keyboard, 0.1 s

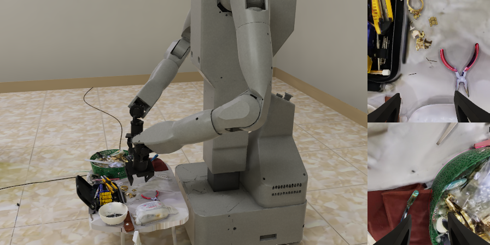R -223 840 1873, -3 99 -13, -100 -3 -3, 41. L -186 828 1569, -14 92 36, 93 -1 38, 61. Base. Camera 937, 0 34 94, 100 0 0

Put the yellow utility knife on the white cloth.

R> a7 r1 s13 q2 L> a9 r2 s8
